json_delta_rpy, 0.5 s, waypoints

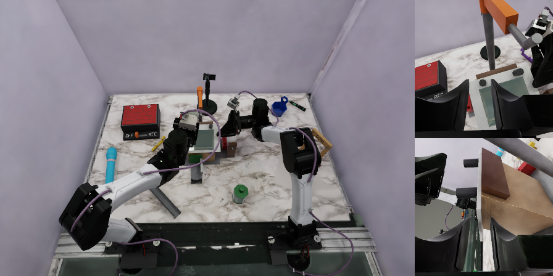R 402 -29 159, -9 100 -3, 44 2 -90, 31. L 379 94 250, 98 -19 -8, -20 -97 -11, 33. Camera -158 45 954, 56 -2 -83, -2 -100 2

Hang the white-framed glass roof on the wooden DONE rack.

{"right": {"position": {"x": 0.6, "y": 0.1, "z": 0.0}, "rotation": {"roll": -0.1, "pitch": 0.2, "yaw": 0.0}, "grip": 0.00}, "left": {"position": {"x": 5.2, "y": -0.8, "z": -9.5}, "rotation": {"roll": 0.0, "pitch": 0.1, "yaw": 0.0}}}
